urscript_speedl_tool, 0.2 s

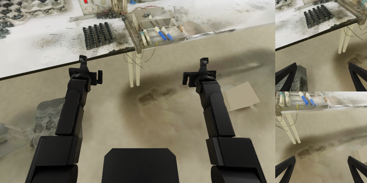R 300 513 392, 9 52 85, 99 -13 -3, 99. L -247 503 398, -9 50 86, 99 16 1, 99. Base. Camera 671, 0 87 49, 100 0 0

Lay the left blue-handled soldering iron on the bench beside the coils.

speedl(in_tool([0.000, 0.000, 0.000, 0.00, 0.00, 0.00]), a=5) # right
rq_move(2) # right
speedl(in_tool([0.000, 0.000, 0.000, 0.00, 0.00, 0.00]), a=5) # left
rq_move(2) # left
set_base([0.047, 0.017, 0.00])
